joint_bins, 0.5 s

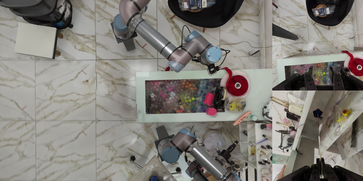R joints 27 -22 132 -214 -18 178, 515 -639 -83, 88 37 -29, -14 -39 -91, 6. L joints 27 -81 72 -80 -90 52, 366 44 402, 0 0 -100, 91 -42 0, 43. Camera 0 10 1981, -4 0 -100, 94 -35 -4

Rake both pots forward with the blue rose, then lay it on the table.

141 137 107 101 125 168 0 128 128 128 128 128 128 127
